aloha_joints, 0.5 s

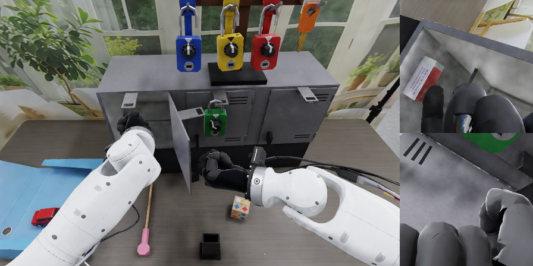R joints -61 -39 34 -108 -158 -2 -22, 475 -34 239, 96 16 -21, 16 -99 0, 0, tips -18 -150 191, -13 -144 183, -16 -120 109, -5 -119 103, 9 -115 89. L joints 67 -73 -57 -92 124 -8 -52, 574 200 184, 8 50 -86, 99 7 14, 40, tips -41 148 179, -24 189 178, -9 140 101, 4 137 77, 16 137 66. Camera 78 -9 697, 73 0 -69, 0 -100 0
[1.168, -1.279, -0.995, -1.612, 2.168, -0.139, -0.902, 0.44, -0.041, 0.148, 0.179, -0.024, 0.189, 0.178, -0.009, 0.140, 0.101, 0.004, 0.137, 0.077, 0.016, 0.137, 0.066, -1.065, -0.688, 0.601, -1.892, -2.756, -0.031, -0.386, 0.00, -0.018, -0.150, 0.191, -0.013, -0.144, 0.183, -0.016, -0.120, 0.109, -0.005, -0.119, 0.103, 0.009, -0.115, 0.089]

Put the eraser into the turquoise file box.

[1.053, -1.317, -1.002, -1.427, 2.153, -0.136, -0.813, 0.46, -0.041, 0.148, 0.179, -0.024, 0.188, 0.178, -0.009, 0.140, 0.101, 0.004, 0.137, 0.077, 0.016, 0.137, 0.066, -1.065, -0.688, 0.601, -1.892, -2.756, -0.031, -0.386, 0.00, -0.019, -0.150, 0.191, -0.013, -0.144, 0.183, -0.016, -0.120, 0.109, -0.005, -0.119, 0.103, 0.009, -0.115, 0.089]
